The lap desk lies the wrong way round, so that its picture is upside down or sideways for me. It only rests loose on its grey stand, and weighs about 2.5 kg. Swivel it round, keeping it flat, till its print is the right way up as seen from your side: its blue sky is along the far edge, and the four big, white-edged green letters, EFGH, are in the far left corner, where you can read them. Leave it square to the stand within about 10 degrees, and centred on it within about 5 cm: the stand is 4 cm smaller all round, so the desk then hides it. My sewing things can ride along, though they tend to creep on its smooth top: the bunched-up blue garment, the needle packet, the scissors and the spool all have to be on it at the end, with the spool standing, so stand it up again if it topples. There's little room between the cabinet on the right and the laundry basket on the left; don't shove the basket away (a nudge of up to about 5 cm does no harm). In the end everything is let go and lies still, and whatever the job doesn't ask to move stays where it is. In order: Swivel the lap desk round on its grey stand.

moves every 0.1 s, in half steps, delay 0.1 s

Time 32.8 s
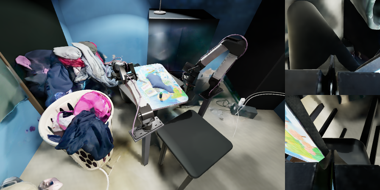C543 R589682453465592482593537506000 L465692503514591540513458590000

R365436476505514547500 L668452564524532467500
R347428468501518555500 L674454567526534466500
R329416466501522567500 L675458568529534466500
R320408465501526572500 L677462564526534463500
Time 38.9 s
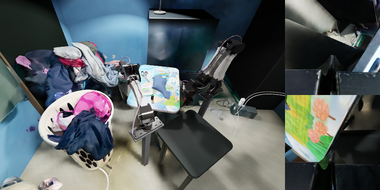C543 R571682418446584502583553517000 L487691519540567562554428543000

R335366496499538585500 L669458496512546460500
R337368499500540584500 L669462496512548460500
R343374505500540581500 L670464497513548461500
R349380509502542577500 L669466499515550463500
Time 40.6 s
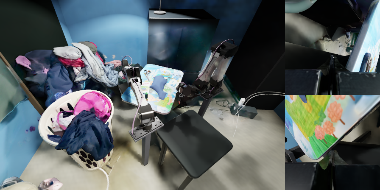C543 R556681413432572514573566520000 L493687528549551571556419520000

R533512500501498486500 L458476513519498515500
R520502493496496493500 L474474513515500511500
R513496488496496496500 L485474511512500508500
R509494486496496498500 L488474511512500505500
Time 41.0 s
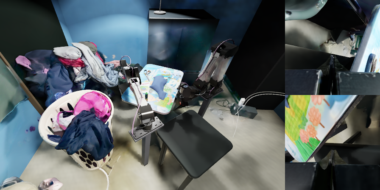C543 R561685416438577518579558521000 L488688529545551573560422518000

R509492486494496500500 L491474511512500505500
R505492488494496500500 L491472511511500503500
R503494492 L491468511510500505500
R504500496 L491464511508500503500
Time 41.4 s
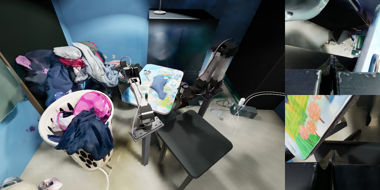C543 R562684415439577517579558521000 L488689529545551574561422517000

R504502499 L491466508507500502500
L494468508507500502500
L495468507507500502500
L498472507
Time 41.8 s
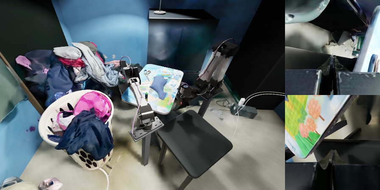C543 R562684414439578515579558521000 L487688529544550575562423515000

L503484503
L503504497
L505516493
L505520493494502497500
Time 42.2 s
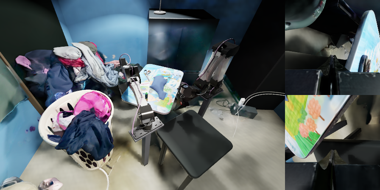C543 R562684414439578515579558521000 L486683531543547577563423512000

L505518493
L504514496
L504514496
L504514496
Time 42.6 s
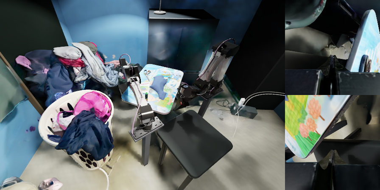C543 R562684414439578515579558521000 L486683531543547577563423512000

L505516493
L506524492494500497500
L506526492493500498500
L503524492493500498500
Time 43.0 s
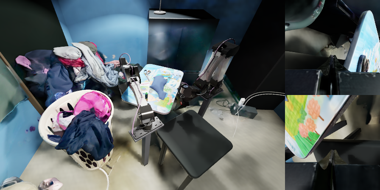C543 R562684414439578515579558521000 L486682531543547577563423511000

L505524493493500498500
L503522494
L503518497
L501508499
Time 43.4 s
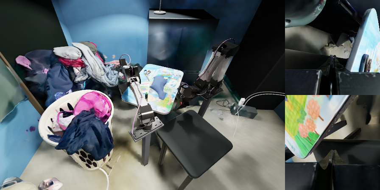C543 R562684414439578515579558521000 L487684530544549576562423513000

hold
L500492503
L500494503
R497486500 L510486502501502501500
R494472497499502499500 L520478501500504500500
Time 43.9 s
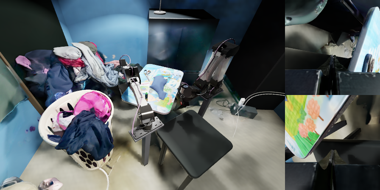C543 R562684414439578515579558521000 L487685530544549575562423514000

R495440491497502494500 L512452505503502506500
R494416484495502491500 L501424507507502510500
R488382495498496486500 L491376505511500515500
R489366515502492479500 L480328507516496518500
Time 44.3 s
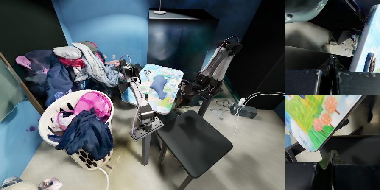C543 R561677413439578515579558520000 L487686529545551574562423515000

R486388559513478467500 L459292491515488519500
R484418601522466459500 L445282472510482520500
R488458630525452453500 L435312440500476518500
R493478633522440453500 L419352417491470517500
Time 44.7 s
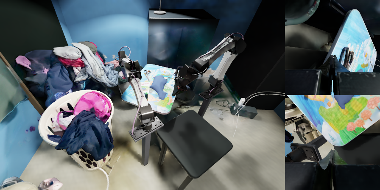C543 R553653422444582514582552523000 L485663527540551576567427514000

R496490630516432461500 L416396390481466515500
R494498627512428468500 L421418377477466516500
R498500629507426478500 L437430365477468516500
R495496631505426488500 L448430361478468517500
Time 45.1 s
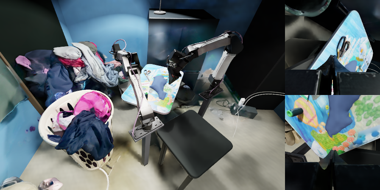C543 R550648445455588512583537541000 L474650514528558576568432528000

R497496634503428497500 L456436356478470517500
R500496635504430504500 L462444354478470517500
R507500636507432510500 L468460348477472516500
R510502636508434515500 L475474342477472516500
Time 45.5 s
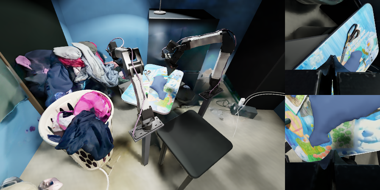C543 R551647473457590504571531563000 L468643490513570570566441547000

R517504638510438520500 L483488341475474514500
R521506640513442526500 L490496339475474514500
R530508640517444528500 L495506343475476514500
R533510640520446531500 L501516343475476514500
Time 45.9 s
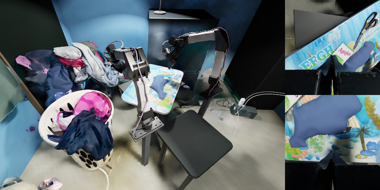C543 R557648497450587499554532578000 L466643467502579561562451561000

R538514641524450532500 L506528346475478514500
R544518638528452534500 L509536349475478514500
R551526634532456536500 L512548355477480513500
R553530636536458537500 L513558359475480511500
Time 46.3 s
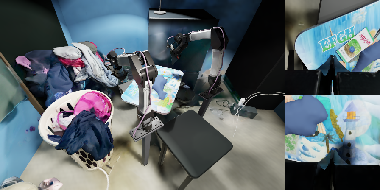C543 R566650517443582499540529587000 L468648447495585552558460571000

R554544634541462536500 L514574372477482513500
R556556633546466536500 L513584386480484513500
R545576610544470533500 L506592414487486515500
R537592588540472529500 L495590437493488517500
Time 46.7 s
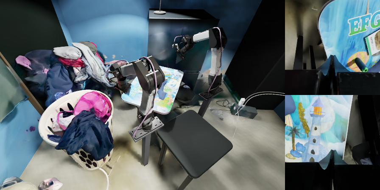C543 R582658538432574504526518595000 L475663424492592537552472581000

R517604555529476523500 L486580467499492517500
R505604536520480519500 L480570483503494519500
R492588524516486518500 L476558497505494517500
R491574519515490516500 L479556498505494514500
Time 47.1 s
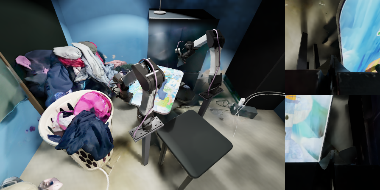C543 R587673545428569506517509598000 L477677417490594533551476583000

R491556519511492515500 L479540498505494514500
R492544518509494513500 L482528498504494513500
R492532515506494513500 L482514498504494513500
R495524510504494513500 L483508496502494511500
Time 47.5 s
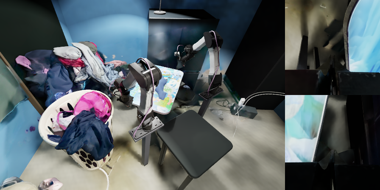C543 R587680546427568508516505599000 L477683417488593535551476582000

R495520507502494511500 L488506492500494508500
R496520504499496511500 L491504490498496507500
R496520501498496510500 L494506487497496506500
R496522501498496510500 L494504487497496506500
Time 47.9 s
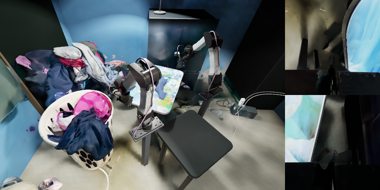C543 R587680547426567509515504599000 L476683418486592536551475582000

R497518500498496507500 L494504487498496504500
R496508501500496506500 L493500493
R497498503 L494498497
R497496503 L497494503
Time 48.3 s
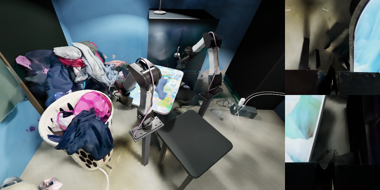C543 R587683547424565507514506599000 L475685416485593534550477583000

R498498504 L497496503
R498498504 L500494503
L500496503
R501498504 L500496503
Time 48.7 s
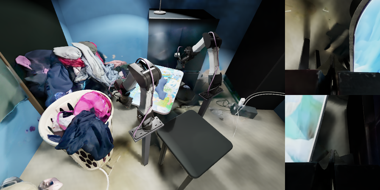C543 R586683546423564506512505599000 L475684416484592535550477584000

R501498504
R501498504
hold
hold
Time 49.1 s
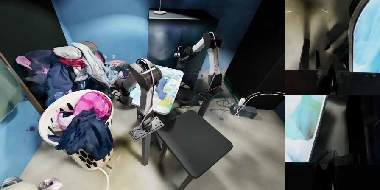C543 R586682547423564506512505599000 L475684416484592535550477583000

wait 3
R498502491496500501500 L505500506504500499500
R494502484491500502500 L508502512510500496500
R489502475486500505500 L512502519516500494500
R483500467483500508500 L514500528519498491500
R481500461478500509500 L514498530520498490500
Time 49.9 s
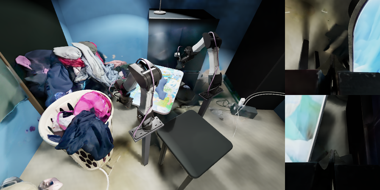C543 R586682547423563506512505599000 L475685416484591537551475583000

R481502458477500507500 L513496532520498490500
R484504452474500507500 L511494530519498491500
R484508450474498507500 L511492530517500492500
R483510445474496504500 L508490530516500494500
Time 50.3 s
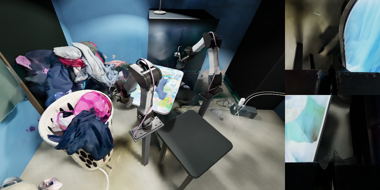C543 R585681545421561504513511599000 L476684420486589544550468581000

R483512443473496503500 L508488530516502494500
R481514431470496503500 L508480539519504494500
R481514423464496502500 L506474546522504494500
R481514404455494503500 L504456564531508496500
